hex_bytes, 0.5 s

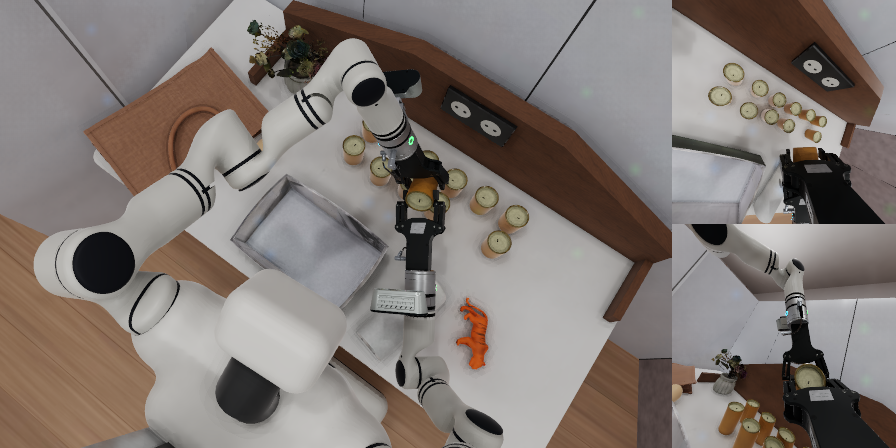R 150 892 304, 4 -24 97, 90 -41 -14, 51. L 159 899 336, 40 91 -15, 89 -42 -17, 61. Camera 1118, -1 96 27, 100 1 0

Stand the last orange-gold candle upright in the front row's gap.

80A7FE8028008008006627FD8066B47FE7FA807010
